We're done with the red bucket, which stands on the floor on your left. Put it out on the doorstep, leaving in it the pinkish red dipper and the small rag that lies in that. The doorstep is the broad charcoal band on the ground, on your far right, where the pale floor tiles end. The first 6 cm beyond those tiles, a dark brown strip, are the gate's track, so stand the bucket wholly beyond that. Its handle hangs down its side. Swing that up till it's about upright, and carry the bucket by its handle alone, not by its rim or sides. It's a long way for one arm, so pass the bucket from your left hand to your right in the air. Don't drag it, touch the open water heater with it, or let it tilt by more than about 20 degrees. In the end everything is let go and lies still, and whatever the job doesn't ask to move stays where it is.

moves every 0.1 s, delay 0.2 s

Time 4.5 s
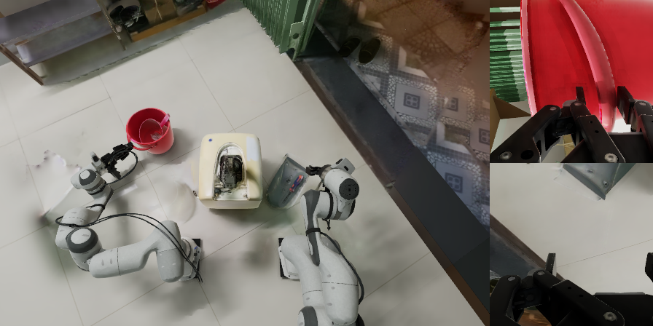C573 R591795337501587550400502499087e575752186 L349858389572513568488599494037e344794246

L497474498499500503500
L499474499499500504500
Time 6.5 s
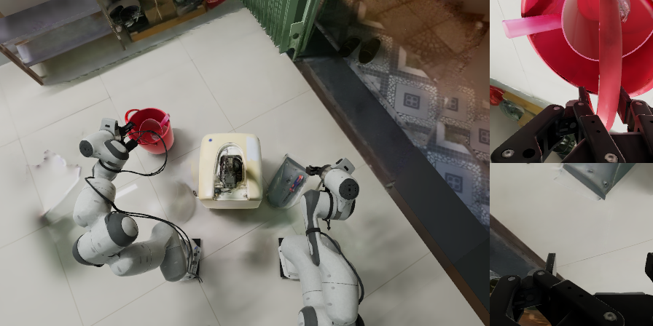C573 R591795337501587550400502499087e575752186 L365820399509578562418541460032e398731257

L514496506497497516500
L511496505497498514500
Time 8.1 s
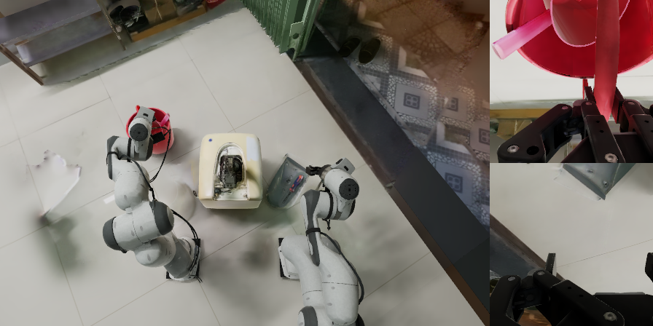C573 R591795337501587550400502499087e575752186 L376817405472579555410500455020e418728265

hold
hold
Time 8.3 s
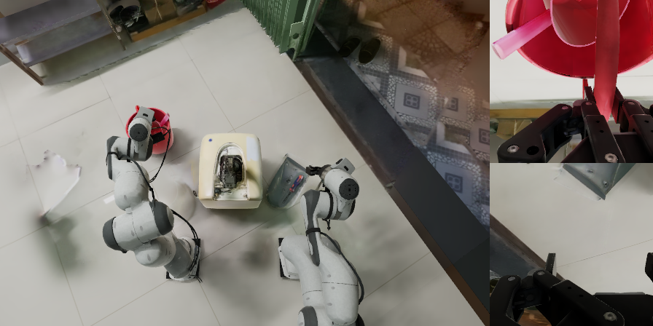C573 R591795337501587550400502499087e575752186 L376817405472579555410500455020e418728265

R499498500 L500494500
R498495500500498500500 L500488500
R497492500500496500500 L500474500
R496490500500495501500 L500465501
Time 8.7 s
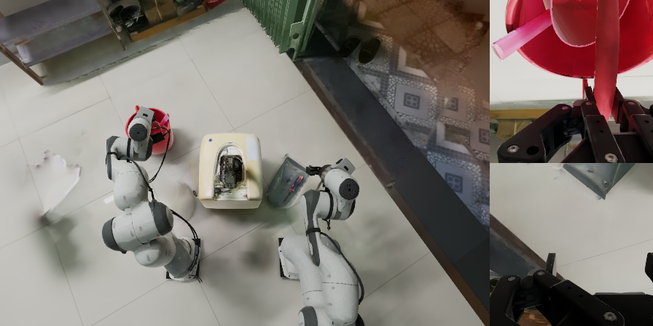C573 R591794337501587550400503498087e575752186 L376816405473579555410500456020e416728263

R495488500500495501500 L501455500501501500490
R494486500500494501500 L502450499501503500490
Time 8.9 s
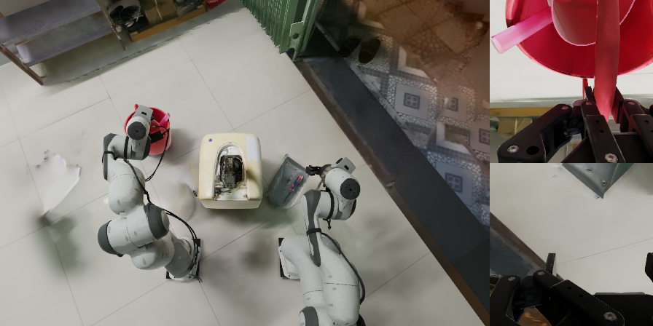C573 R590792337499587550400502495087e576752186 L375809404473579555410500456020e412728260

R492483501500492501500 L504442497500506500490
R492481501500491501500 L504437495500509500490
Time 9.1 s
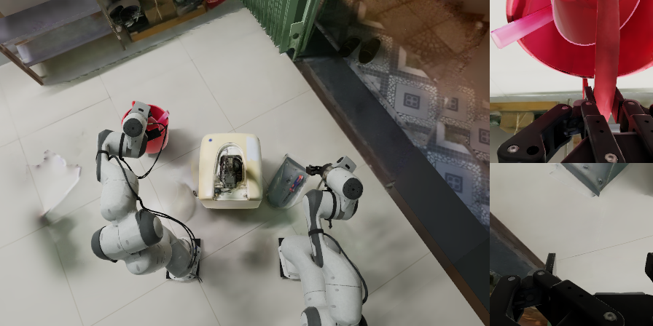C573 R589789337497586550400502490087e578752186 L376799404474579556409500458020e408728254

R490478501500490501500 L507435494500511500490
R489477501500490501500 L508436493500512499490
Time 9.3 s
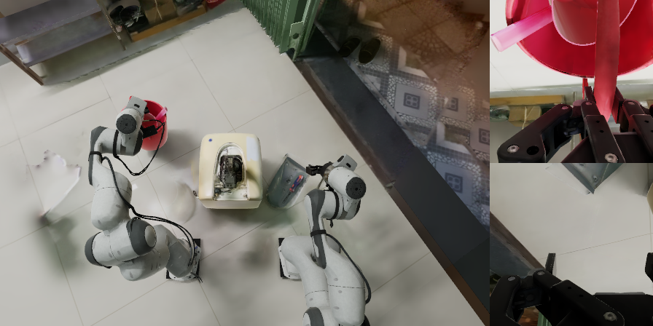C573 R587785337493586550401502484087e581752187 L376786403477579557407500464020e403728249

R487474501500489502500 L511438491500513499490
R486473501500487502500 L512437489500514500490
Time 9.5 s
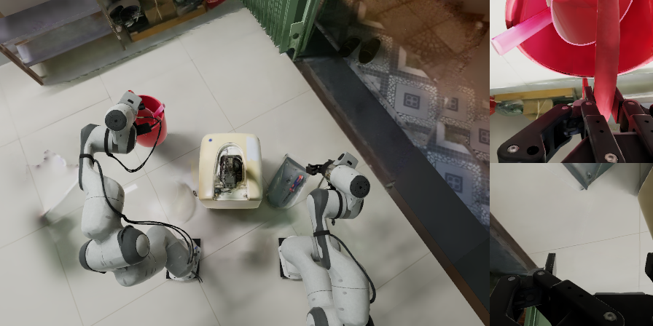C573 R584779337488586550403501474087e584751188 L378769401484579560403500474020e398730244

R484470501500486502500 L515439485500517500490
R482468501500486502500 L517439483499518499490
